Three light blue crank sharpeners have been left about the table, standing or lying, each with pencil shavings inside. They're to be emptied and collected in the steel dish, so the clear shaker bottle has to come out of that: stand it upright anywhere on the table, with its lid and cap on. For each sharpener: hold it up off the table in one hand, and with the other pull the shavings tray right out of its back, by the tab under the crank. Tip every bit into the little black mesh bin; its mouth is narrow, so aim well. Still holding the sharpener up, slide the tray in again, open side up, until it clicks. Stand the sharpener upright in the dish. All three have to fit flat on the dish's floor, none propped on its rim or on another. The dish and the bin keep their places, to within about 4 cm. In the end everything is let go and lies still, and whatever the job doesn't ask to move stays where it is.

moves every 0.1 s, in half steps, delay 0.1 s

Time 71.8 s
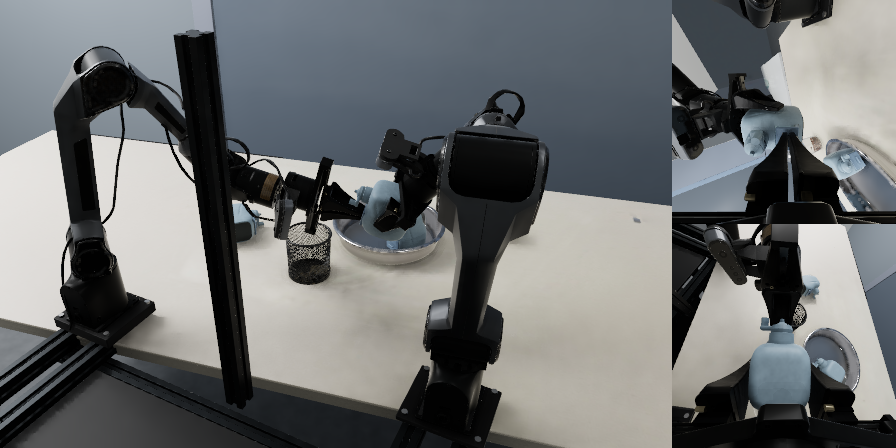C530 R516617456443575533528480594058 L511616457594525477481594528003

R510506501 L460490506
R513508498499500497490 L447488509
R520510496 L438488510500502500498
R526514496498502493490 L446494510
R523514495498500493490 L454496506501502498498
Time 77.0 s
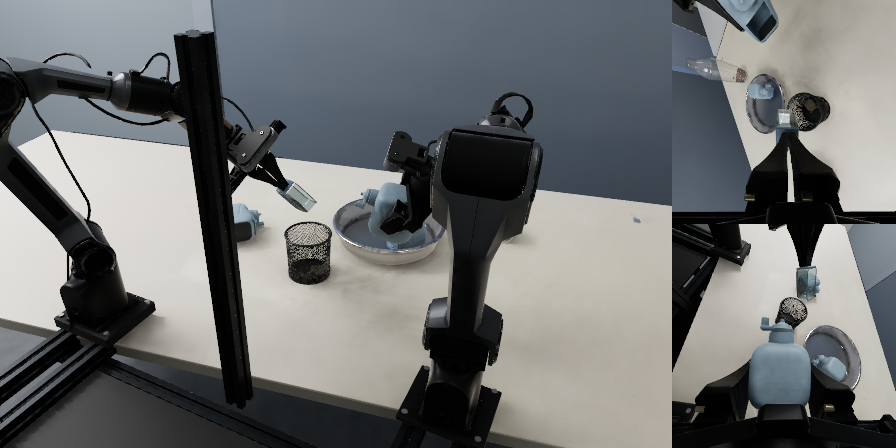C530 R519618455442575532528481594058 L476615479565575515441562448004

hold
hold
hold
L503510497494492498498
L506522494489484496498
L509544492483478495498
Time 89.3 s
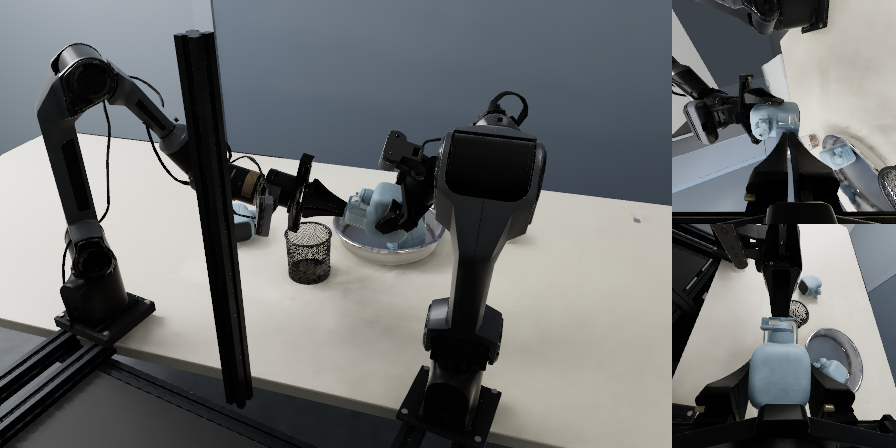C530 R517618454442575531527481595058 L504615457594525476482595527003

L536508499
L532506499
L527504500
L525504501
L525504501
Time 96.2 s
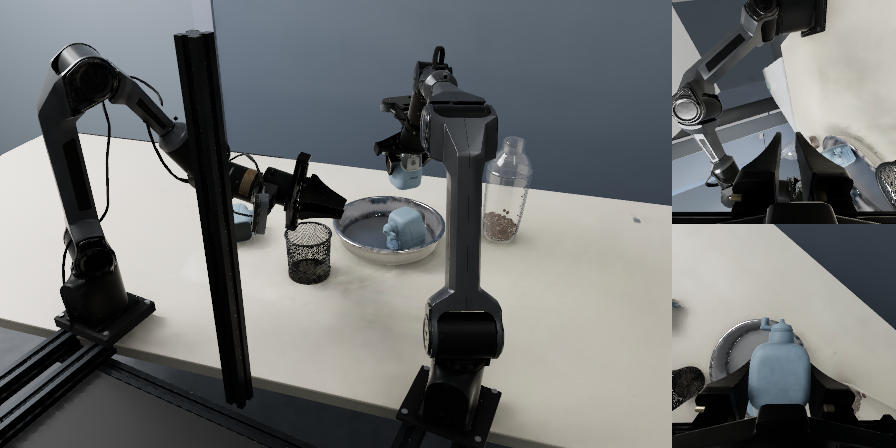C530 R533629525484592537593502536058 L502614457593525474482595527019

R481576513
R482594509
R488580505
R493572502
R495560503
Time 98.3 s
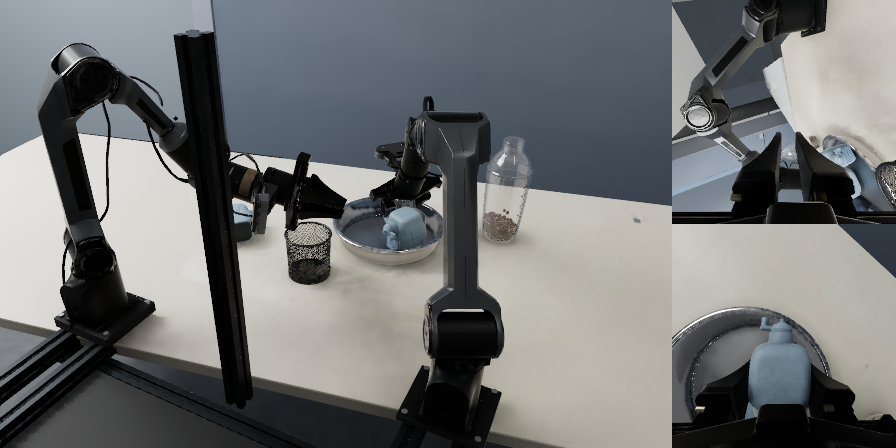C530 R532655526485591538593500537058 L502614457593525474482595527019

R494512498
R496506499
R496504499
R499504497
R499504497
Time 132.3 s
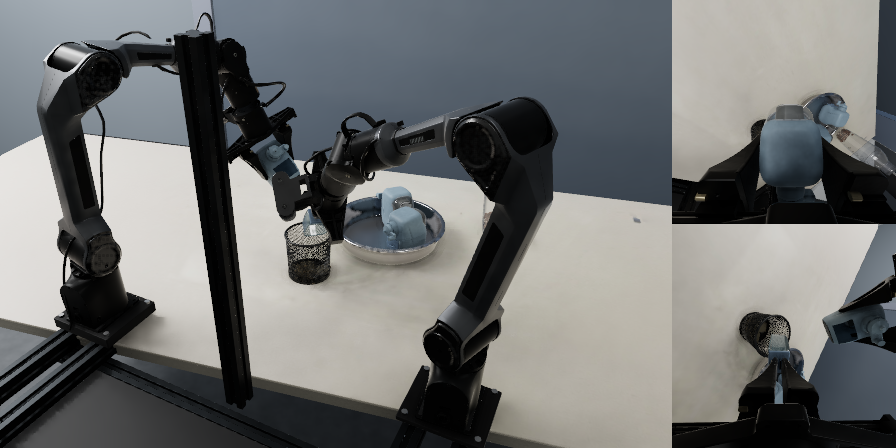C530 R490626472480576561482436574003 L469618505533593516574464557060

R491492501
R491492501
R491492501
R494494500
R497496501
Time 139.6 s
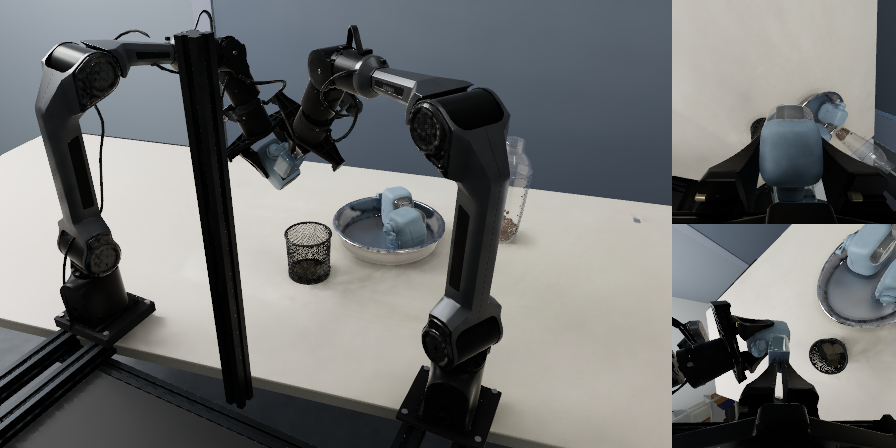C530 R480604489466576555565561455003 L470617505533593516574464557060

R499504502516508503497
R497506501516508501497
R497508503516508501497
R497508503515508500497
R499506502513508500497
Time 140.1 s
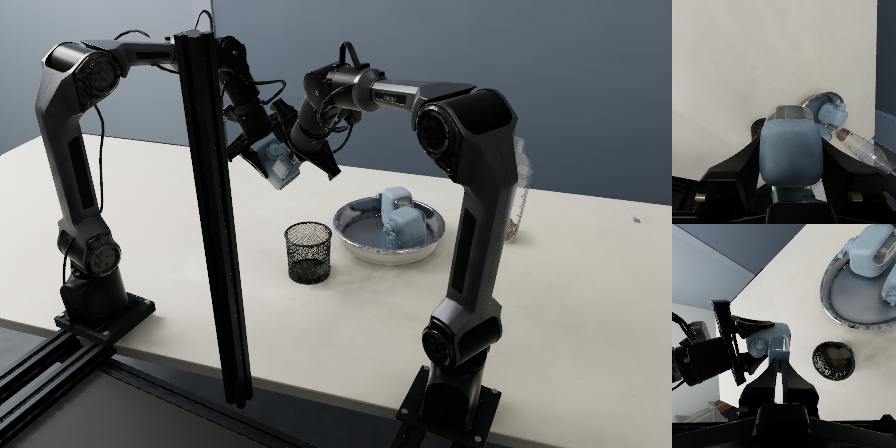C530 R479605489467571562562566458003 L469617505533593516574464557060

R502502501508506500497
hold
R504496499
R504494499
R504494499
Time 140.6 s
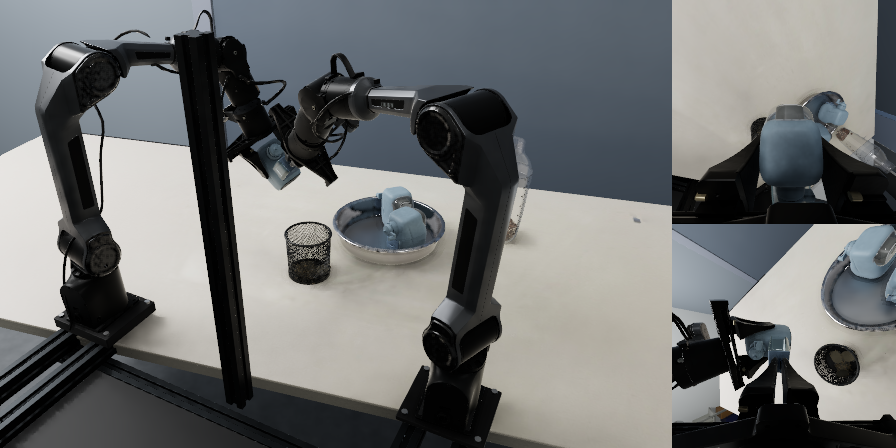C530 R478607490469568567561568459003 L470617504533593516573464557060

R504494499
R504494499
R503496499
R502496501
R502496501
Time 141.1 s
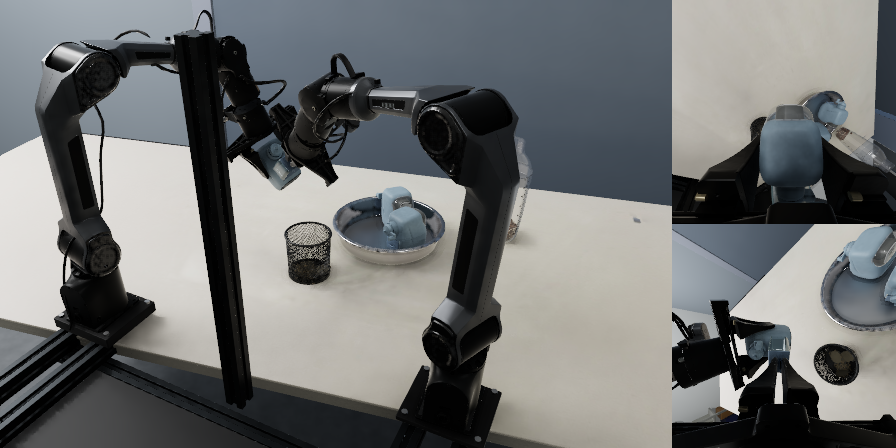C530 R479607490469568567561568459003 L470617504533593516573464558060

R502496501
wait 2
R496506505507502498497
R493516510511504497497 L498500499498500499490
R488524517511506499497 L499500497
R484530524509504499497 L499500496
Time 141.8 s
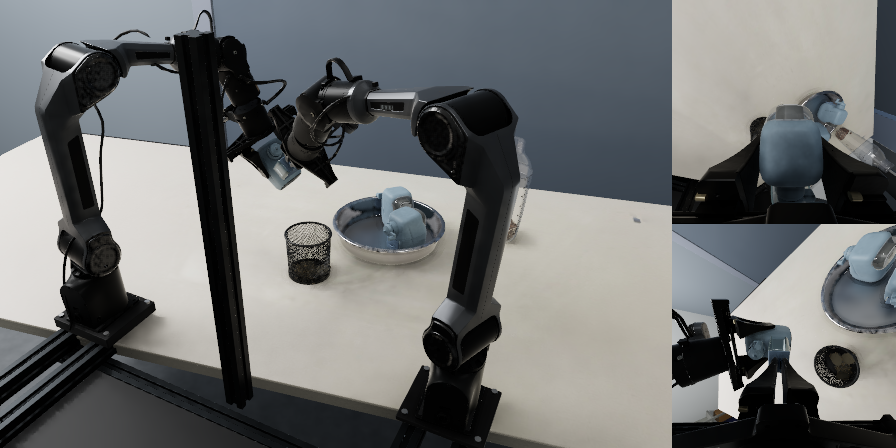C530 R478607490471566569561568461003 L470617504534593516573464558060

R484532531 L500500494
R485532529 L500500492
R488528524 L500500492
R489522522 L500500494
R491520520 L502500494
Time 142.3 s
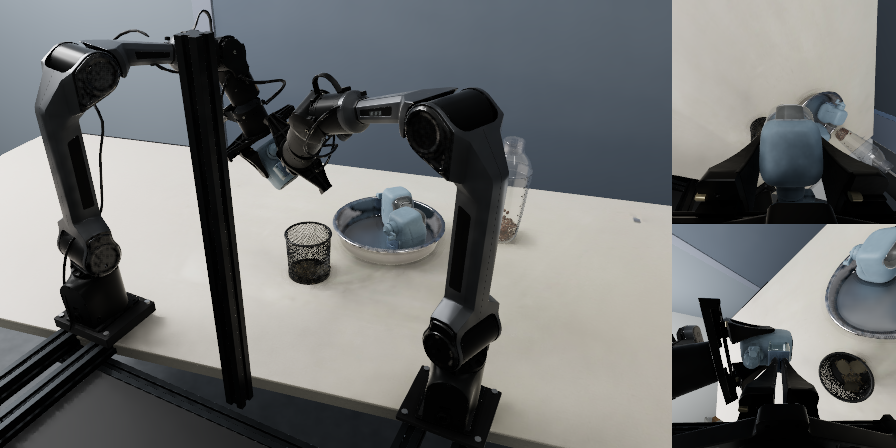C530 R476611494472563573561570462003 L470617504533593516573464558060

R491520520 L502500494
R491520520 L501500496
R491520522
R492516518
R493514515
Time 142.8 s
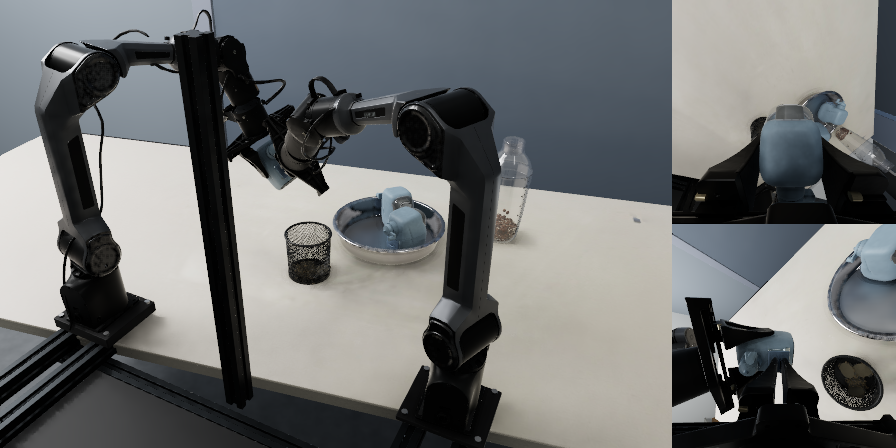C530 R475613496472563572561570462003 L470617504533593516573464558060

R496512511
R497512510
R497512510
R496512511
R497510510
R498508508 L503498497
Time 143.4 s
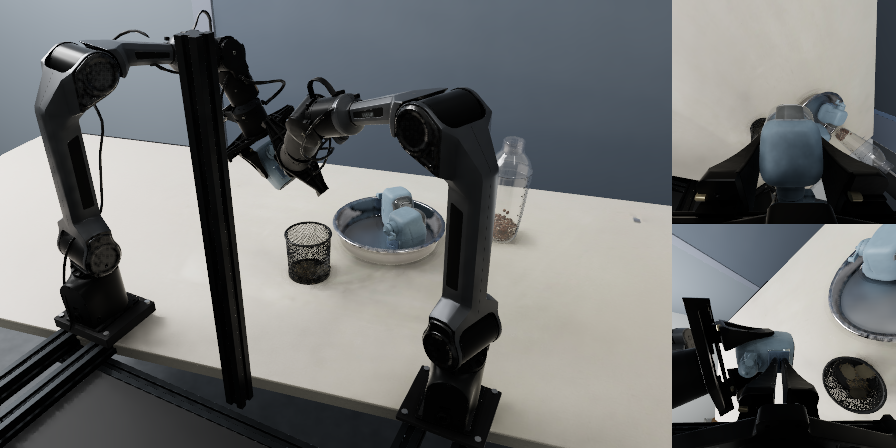C530 R475614497472563573561570462003 L469617505533593516573464558060

R501508504 L506498494
R501506503 L506498494
R501506503 L507498492
R502506501 L507498492
R502506501 L506498494
R502506501 L506498494
R502506501 L504498493
R501506503 L504498493
R501506503 L504498493
R502506501 L504498493
R502506501500500500516 L504498493
R502506501500500500516 L506498494
R500506500500500500512 L504498493
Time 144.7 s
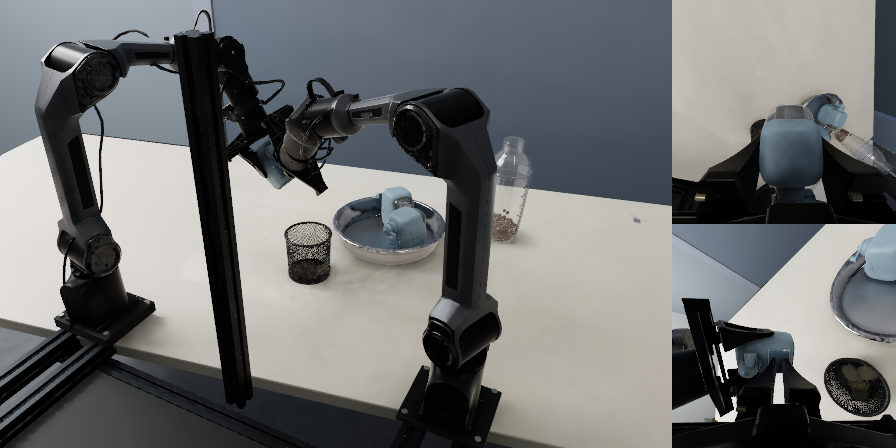C530 R475614498472563573561570463006 L469617505533593517573463558060

R498506499 L506498494
R498506499 L506498494
R498506499 L504498493
R499506497 L504498493
R502494486 L501506504
R506482475 L495512515
R515464452 L498520527504510501490
R522448431 L500528540508516502490
R545444430499502502500 L514526550520536504490
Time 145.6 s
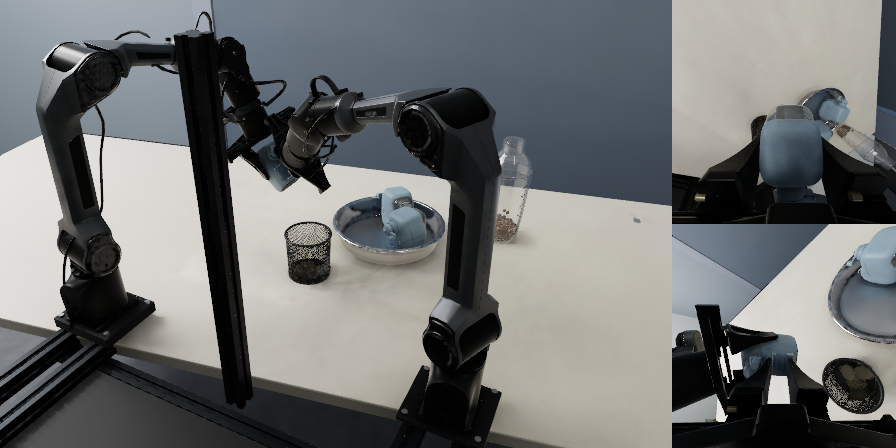C530 R477611496473562573560570462018 L471618503535593513575464555060

R562444438501506504500 L528520557530552505490
R573452447504510508500 L552508556543572503490
R583460457504512508500 L567500553550586501490
R566470464505510506500 L581496549556598501490
R548476469505506504500 L587494548561604500490
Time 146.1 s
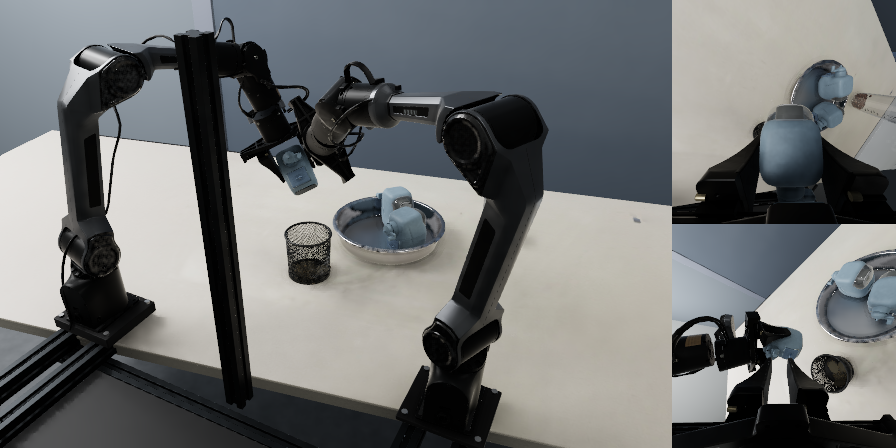C530 R487601489474558577556574463018 L480620505539592509590460516060

R525486474 L591494545565606501490
R512492481 L591494543567608500490
R505496485 L589498543569606501490
R503496484 L587500544570604499490
R503496484 L578506545565592500490
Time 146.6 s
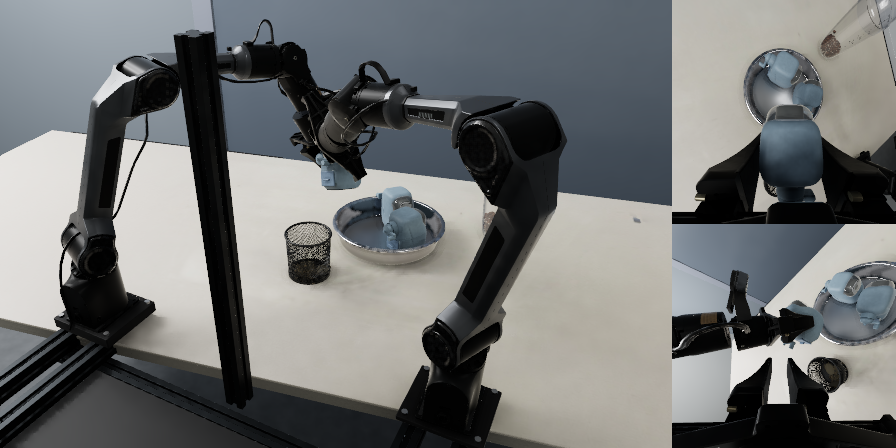C530 R493599487475556579554576463018 L504619506550587507563469429060

R503496484 L567510548561582498490
R502498488 L545524550549558499490
R501502490 L529536553540540498490
R500502494 L514538555528518496490
R499502496 L503536556520504496490
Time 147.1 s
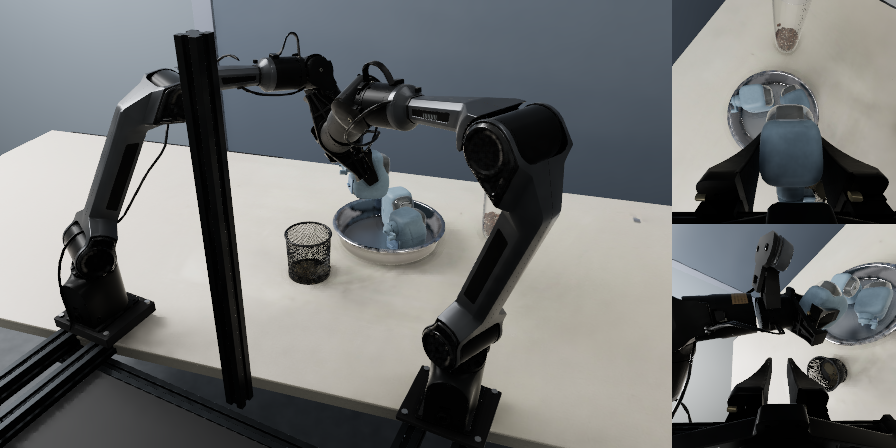C530 R494598486475556579553576463018 L516622505553585503519491402060

L494526553513496498490
L490516551511494497490
L490508551511492497490
L490506551511492497490
L490504553511492499490
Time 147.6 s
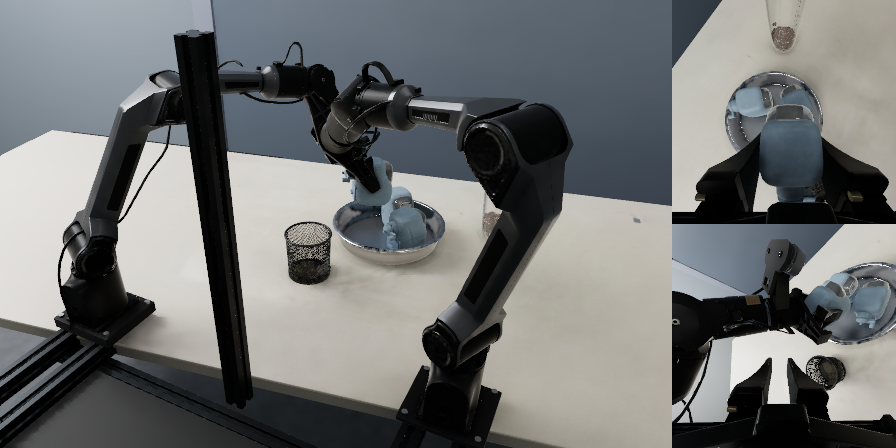C530 R494598485476556579554576463018 L518626506555584503513494401060

L490504551511492499490
L490504545511494499490
L491500537509494499490
L493500523506498500490
L496502507
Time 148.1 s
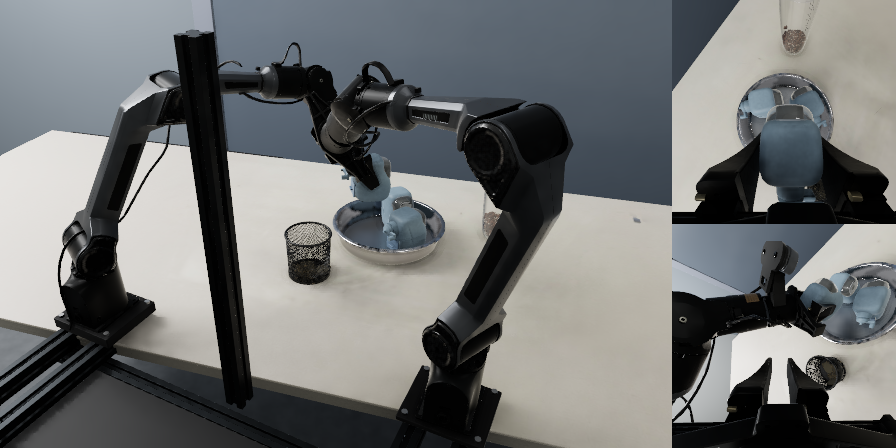C530 R494598485476556579554576463018 L517626511556583508516498401060

hold
L499502496
L499502496
L499502496
L499502496
L499528497499504502490
L497552497499508502490
L498574499500508500490
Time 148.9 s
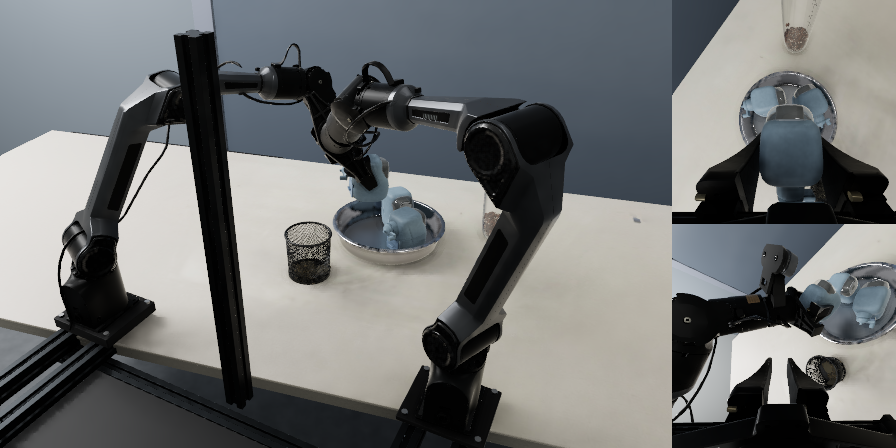C530 R494598485476556579554576463018 L516627512555583508516500401060

L503580499
L505556504
L505546504
L507538504
L505534504
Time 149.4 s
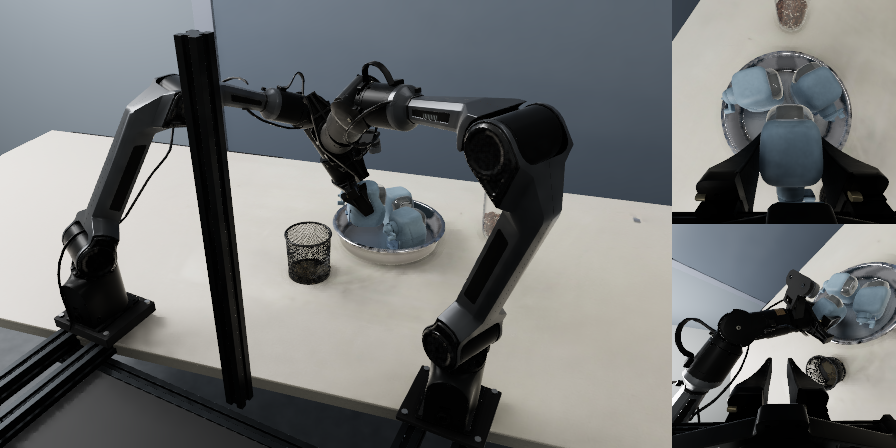C530 R494598485476556579554576463018 L516642511554584506511500401060

L505534504
L503528503
L503524503
L503520503
L504512501
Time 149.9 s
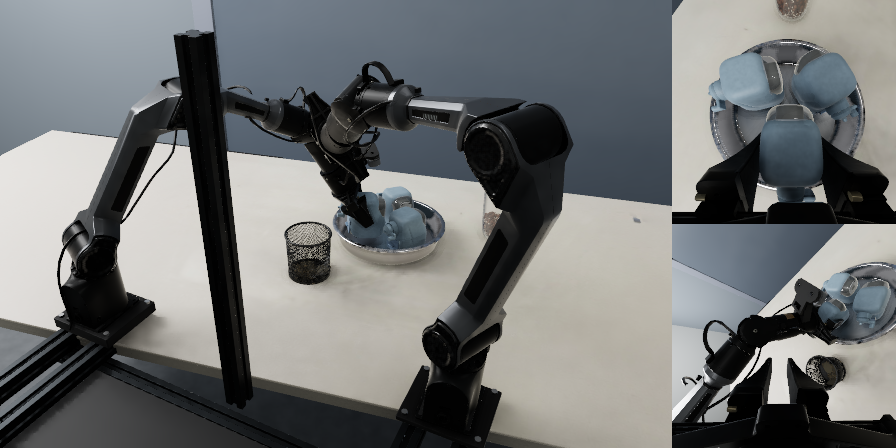C530 R494598485476556579554576463018 L516649511555584506510500401060

L504510501
L504512501
L504516501
L504516501
L504510501
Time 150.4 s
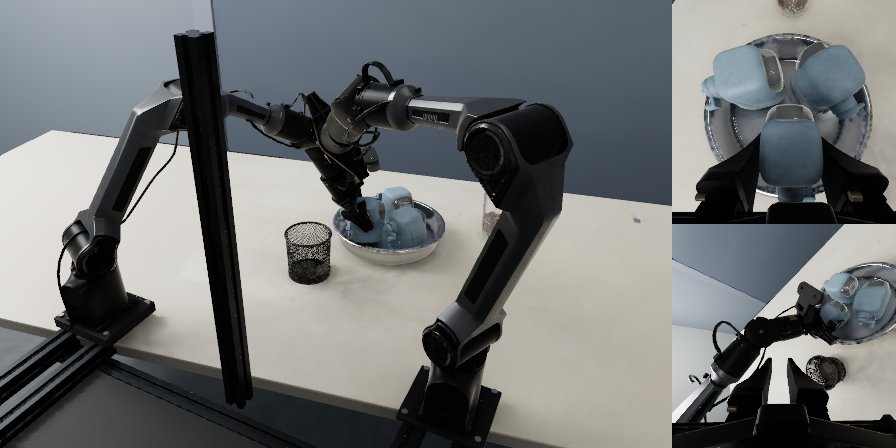C530 R494598485476556579554576463018 L516651511555583506511500401060

L504502501
hold
hold
L502500501498498499514
L501500498500500500513
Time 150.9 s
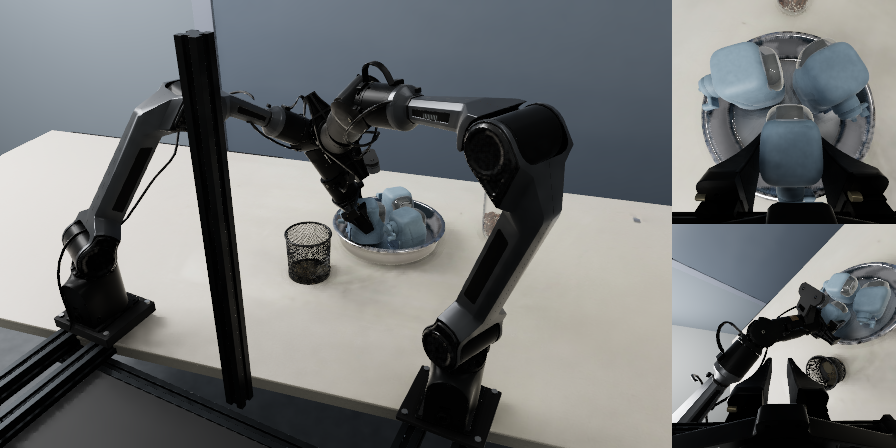C530 R494598485476556579554576463018 L516652511555583506511500401060

L494492498500500500511
L488482498
L475464494
L464448493
L465432491
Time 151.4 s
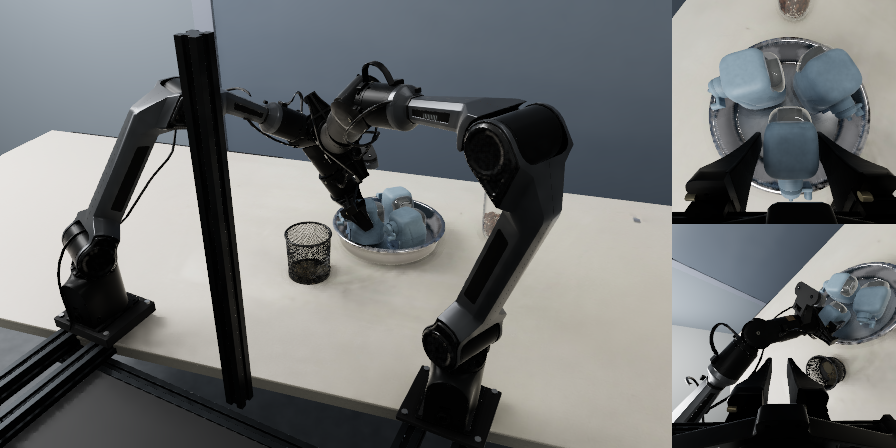C530 R494598485476556579554576463018 L515648511556582507511501401071

L471422493
L477426493
L487428496
L490444499
L492458500
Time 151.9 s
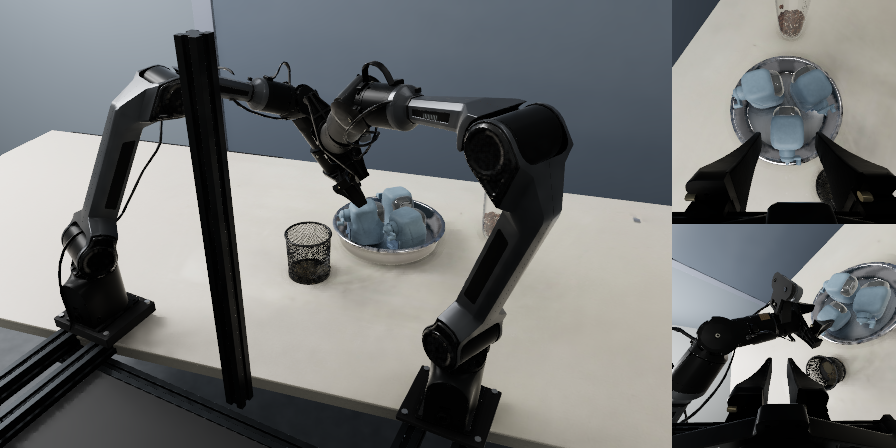C530 R494598485476556579554576463018 L512635510556582506511500401071

L492478500
L492488500
L492494500
L492494500
L493494502
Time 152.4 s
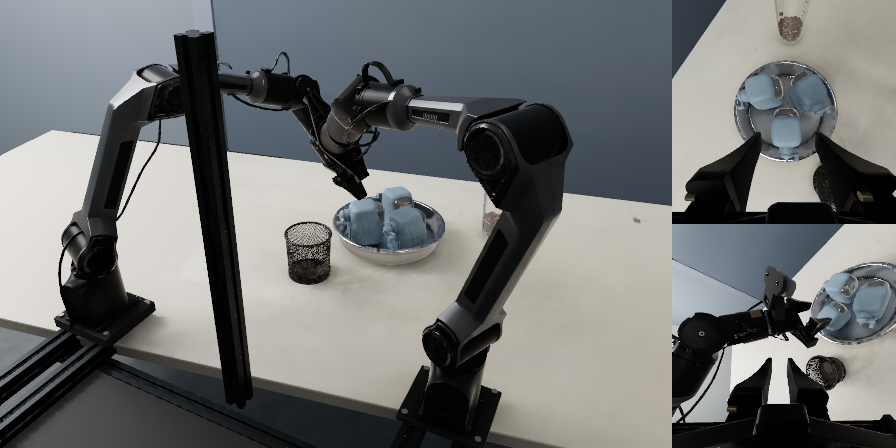C530 R494598485476556579554576463018 L511631510556583506511500401071

L493494502
L494494500
L496496501
hold
hold
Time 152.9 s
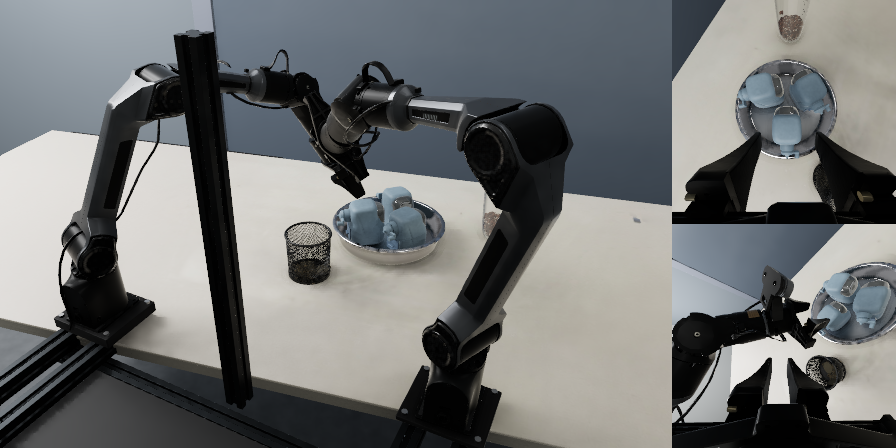C530 R494598485476556579554576463018 L511630510555583506511500401071

hold
hold
hold
hold
hold
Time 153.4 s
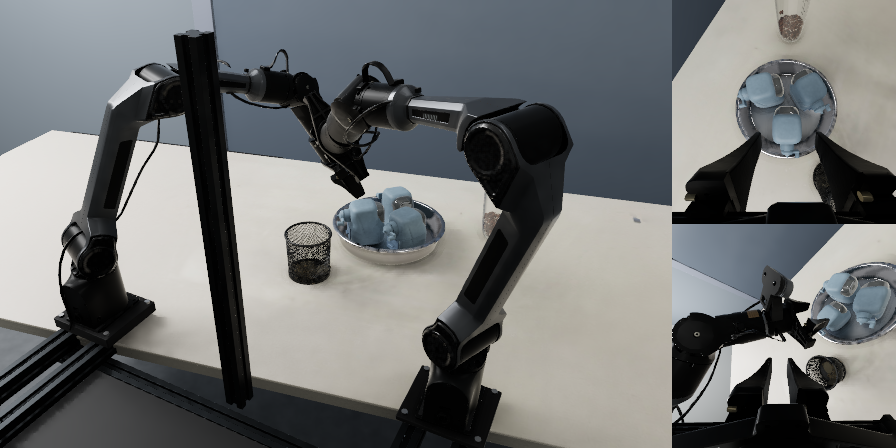C530 R494598485476556579554576463018 L510630510555583506511500401071

hold
hold
hold
hold
hold
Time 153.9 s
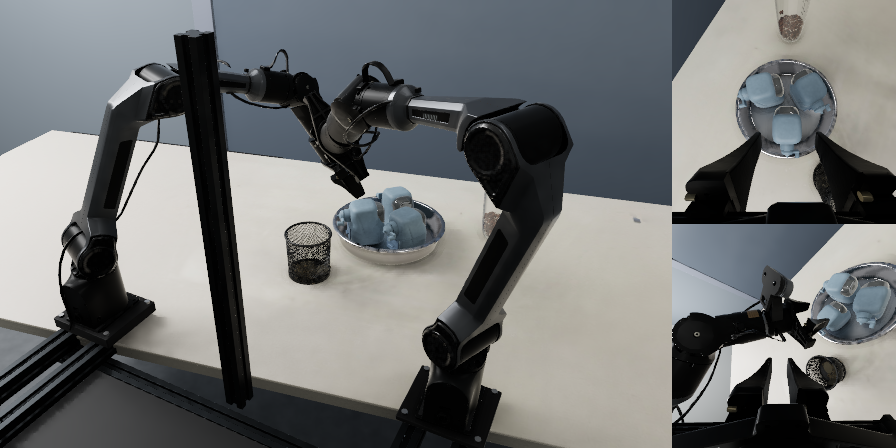C530 R494598485476556579554576463018 L510630510555583506511500401071

hold
hold
hold
hold
hold
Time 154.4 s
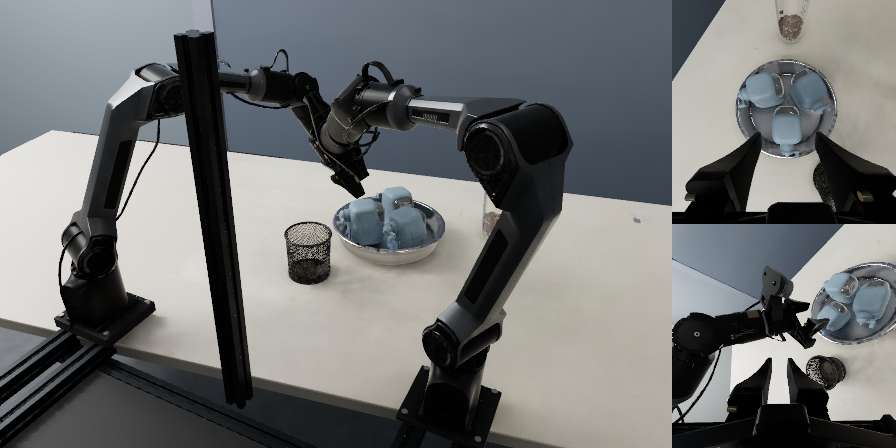C530 R494598485476556579554576463018 L510630510555583506511500401071

done
